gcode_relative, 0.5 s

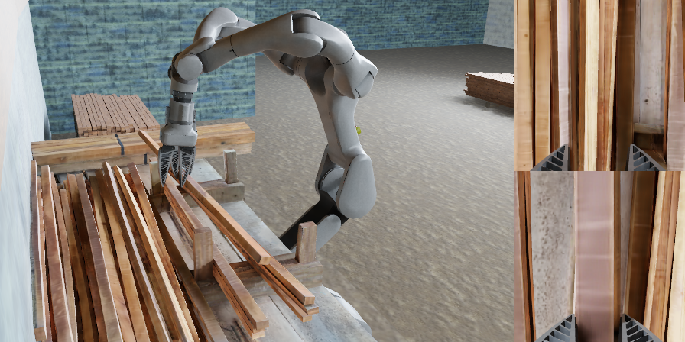R 367 -57 269, 5 2 -100, 100 5 5, 33. L 452 185 339, 17 0 -99, -99 0 -17, 46. Base. Camera 758 1646 908, -34 -88 -34, -93 36 0

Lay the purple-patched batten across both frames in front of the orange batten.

T1 G91 G1 X-89.1 Y-0.9 Z-45.6 A-0.7 B3.0 C-0.1 S0.0
T2 G91 G1 X-0.2 Y-3.0 Z0.1 A-0.3 B1.5 C-0.1 S47.3
